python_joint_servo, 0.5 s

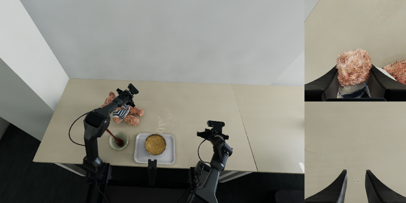R joints -26 40 -27 28 44 -39, 208 -335 194, 69 -4 -72, -7 -100 -2, 25. L joints -23 113 -81 34 44 -4, 460 195 116, 49 21 -84, -52 -71 -48, 36. Camera -179 -21 1050, 56 2 -83, 5 -100 1
right.servo_j([-0.461, 0.700, -0.477, 0.486, 0.771, -0.673])
right.gripper.move(0.025)
left.servo_j([-0.404, 1.965, -1.415, 0.587, 0.772, -0.062])
left.gripper.move(0.036)

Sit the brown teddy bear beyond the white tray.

right.servo_j([-0.441, 0.702, -0.489, 0.452, 0.745, -0.630])
right.gripper.move(0.026)
left.servo_j([-0.404, 1.921, -1.471, 0.538, 0.849, 0.004])
left.gripper.move(0.000)
